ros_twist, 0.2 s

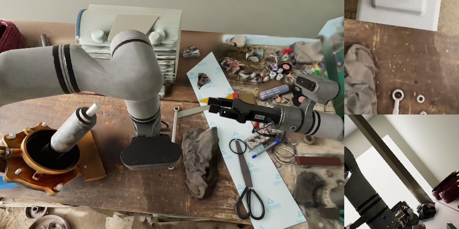R 390 -40 243, 8 99 8, 81 -2 -59, 37. L 319 102 115, 0 0 -100, -14 99 0, 22. Camera 127 33 648, 49 5 -87, 9 -100 0

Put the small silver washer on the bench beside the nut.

right_twist: {linear: {x: 0.000, y: 0.000, z: 0.000}, angular: {x: 0.00, y: 0.00, z: 0.00}}
right_gripper: {position: 0.037}
left_twist: {linear: {x: 0.013, y: 0.000, z: 0.082}, angular: {x: -0.01, y: -0.01, z: 0.00}}
left_gripper: {position: 0.023}
